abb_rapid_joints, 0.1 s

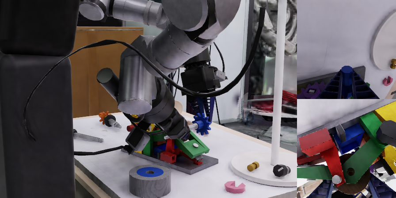R joints -40 -43 100 -104 44 50 -134, 296 -26 83, 60 49 -64, -26 87 42, 58. L joints -55 22 -50 -60 62 64 35, 421 15 84, 9 -32 -94, 28 -90 33, 18. Camera -261 -909 385, 47 86 -21, 88 -48 0
T_ROB_R: MoveAbsJ [-40.2,-42.6,100.2,-103.8,43.7,50.1,-133.7], vmax, fine, tool0;
T_ROB_R: g_MoveTo 57.7;
T_ROB_L: MoveAbsJ [-54.9,22.1,-50.0,-59.8,61.7,63.7,35.3], vmax, fine, tool0;
T_ROB_L: g_MoveTo 17.9;

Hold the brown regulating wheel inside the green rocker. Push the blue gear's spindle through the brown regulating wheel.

T_ROB_R: g_MoveTo 16.6;
T_ROB_L: MoveAbsJ [-54.6,22.6,-50.6,-61.4,61.5,63.6,34.3], vmax, fine, tool0;
T_ROB_L: g_MoveTo 0.0;
